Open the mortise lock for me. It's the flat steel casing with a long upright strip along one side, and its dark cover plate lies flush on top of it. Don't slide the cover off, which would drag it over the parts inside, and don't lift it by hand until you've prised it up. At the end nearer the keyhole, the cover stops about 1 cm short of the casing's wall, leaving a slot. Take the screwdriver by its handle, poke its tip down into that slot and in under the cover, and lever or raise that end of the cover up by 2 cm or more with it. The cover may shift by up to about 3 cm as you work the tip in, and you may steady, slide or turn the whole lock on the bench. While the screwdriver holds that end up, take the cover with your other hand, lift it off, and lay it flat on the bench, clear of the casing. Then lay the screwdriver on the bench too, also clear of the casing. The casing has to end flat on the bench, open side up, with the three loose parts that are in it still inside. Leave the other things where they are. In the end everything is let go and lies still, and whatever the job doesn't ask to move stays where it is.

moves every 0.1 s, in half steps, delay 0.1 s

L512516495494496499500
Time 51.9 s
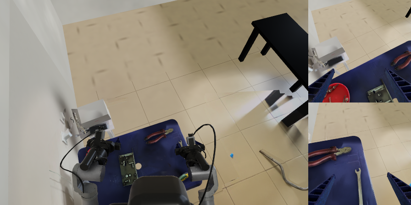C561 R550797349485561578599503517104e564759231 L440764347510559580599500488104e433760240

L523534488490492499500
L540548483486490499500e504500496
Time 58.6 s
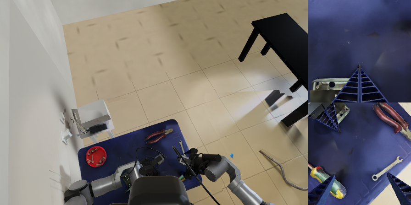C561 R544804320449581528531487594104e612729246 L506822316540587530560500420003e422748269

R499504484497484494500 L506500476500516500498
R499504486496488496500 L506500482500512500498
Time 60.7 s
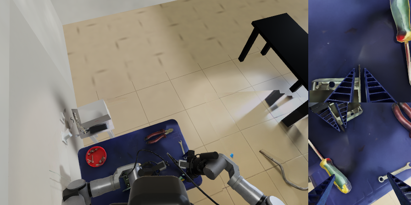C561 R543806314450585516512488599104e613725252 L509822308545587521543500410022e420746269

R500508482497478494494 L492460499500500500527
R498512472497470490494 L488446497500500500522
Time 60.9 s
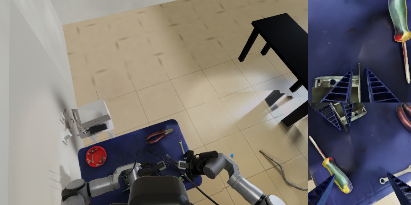C561 R542806314450585514508488599104e613725253 L508821308545587521543500410029e419746270

R496512472497470490492 L468450495502498496527
R494510471495472492495e497486534 L447462491502498496517
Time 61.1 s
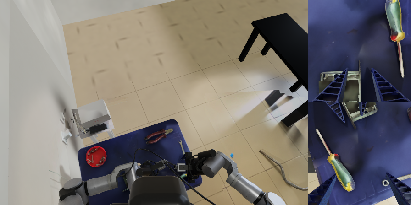C561 R542807310452588507495490599098e612725256 L506814307545587521543500410053e415744270

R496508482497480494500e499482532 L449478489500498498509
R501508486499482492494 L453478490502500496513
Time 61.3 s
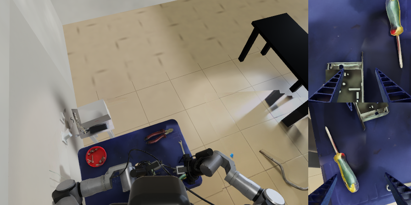C561 R541808308454589501485492599095e612724259 L500811307546586522544500410065e410741268

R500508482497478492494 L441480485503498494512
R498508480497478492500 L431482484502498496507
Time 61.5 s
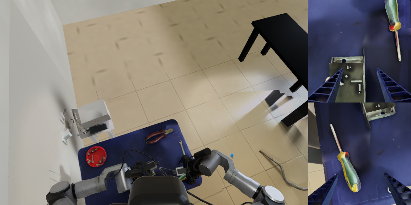C561 R541808306456590497478493597091e612723261 L495809306547585523544500410073e404738266

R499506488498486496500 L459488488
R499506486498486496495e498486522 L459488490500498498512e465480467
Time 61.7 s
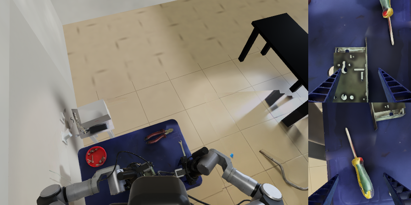C561 R541809304459591493472494596089e611723263 L489807304548585524545500411076e398735262

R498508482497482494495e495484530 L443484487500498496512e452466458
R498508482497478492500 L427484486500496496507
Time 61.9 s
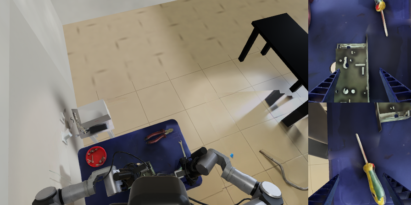C561 R541810303461591490466495594086e611722265 L484806303549584524545500411084e394732259

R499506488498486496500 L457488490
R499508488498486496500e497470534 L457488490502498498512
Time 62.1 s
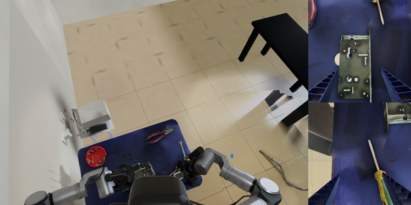C561 R540810301463592487460497592085e610720268 L478804302549583525546500411087e389727255

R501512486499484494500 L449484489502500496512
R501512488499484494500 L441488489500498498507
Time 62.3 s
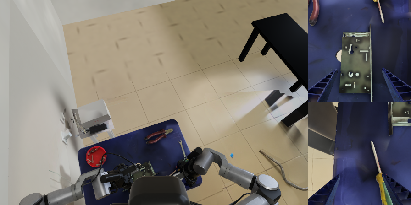C561 R540811300465593485456498590084e609718271 L474803301550582526546500411095e386723253

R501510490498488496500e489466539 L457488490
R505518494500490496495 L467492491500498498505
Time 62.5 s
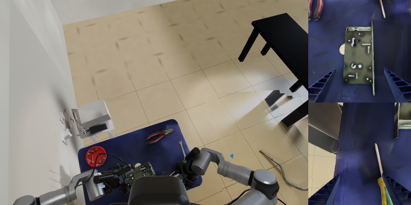C561 R539812298467593482451500587084e608715275 L468801300551582526547500412098e382717250

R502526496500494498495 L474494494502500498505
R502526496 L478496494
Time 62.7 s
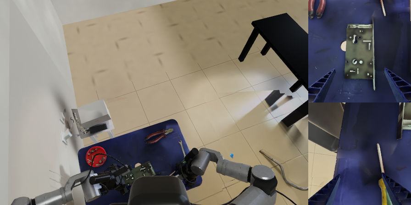C561 R540814298469593482449500586082e607712278 L465800300551581527547500412101e381714249

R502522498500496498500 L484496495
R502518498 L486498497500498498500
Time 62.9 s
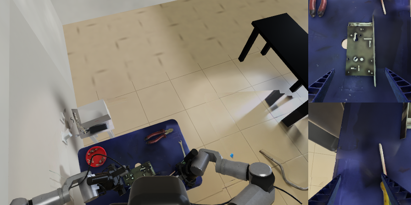C561 R540816297469593481448500586080e606711280 L464800299551581527547500412103e380712248

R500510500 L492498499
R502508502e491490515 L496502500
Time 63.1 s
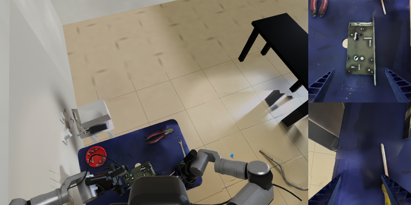C561 R540818297470593481447500585080e605711282 L462799299552581528547500412103e379710247

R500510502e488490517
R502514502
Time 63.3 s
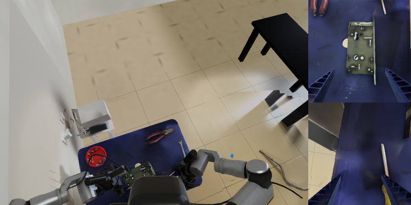C561 R540818297470593481447500585080e604710283 L462799299552581528547500412103e379710247

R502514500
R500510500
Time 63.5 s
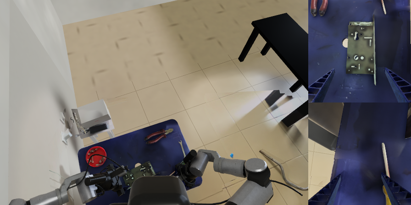C561 R540820297470593481447500585080e603710284 L462799299552581528547500412103e379710247

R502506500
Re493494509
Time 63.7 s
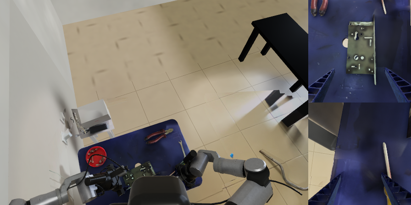C561 R540820297470593481447500585080e603710284 L462800299552581528547500412103e379710247

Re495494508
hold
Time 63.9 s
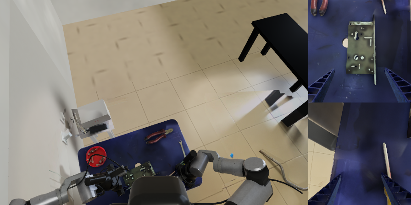C561 R540821297470593481447500585080e603709285 L462800299552581528547500412103e379710247

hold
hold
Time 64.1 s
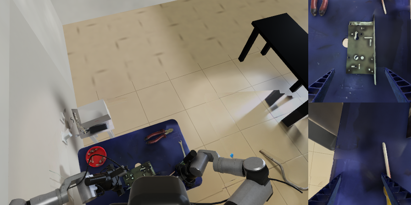C561 R540820297470593481447500585080e603709285 L462800299552581528547500412103e379710247

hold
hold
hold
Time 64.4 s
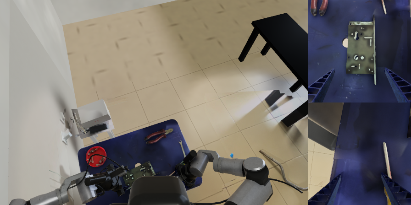C561 R540821297470593481447500585080e603709285 L462800299552581528547500412103e379710247

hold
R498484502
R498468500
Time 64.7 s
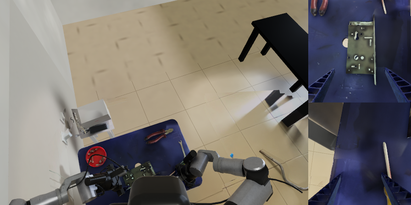C561 R540820297470593481447500585080e603709285 L462800299552581528547500412103e379710247

R503460516504498500493
R507460531508496501493
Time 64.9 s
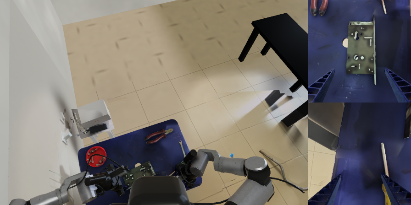C561 R540817298470594481447500585079e604706285 L462800299552581528547500412103e379710247

R511476553516494499491
R514492566522492500495
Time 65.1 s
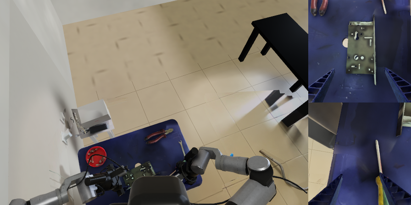C561 R541814300470594483446498584074e604704285 L462800299552581528547500412103e379710247

R512500543514494499500
R517502540510496499495
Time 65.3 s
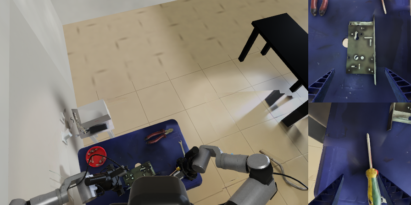C561 R542813308470595491443490582069e603700287 L462800299552581528547500412103e379710247

R512502543512496499495
R514500545514494499500
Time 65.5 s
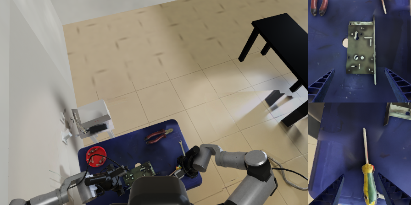C561 R542813310470595493443488581068e602698289 L462800299552581528547500412103e379710247

R508500525508496499500
R507510515504498498500
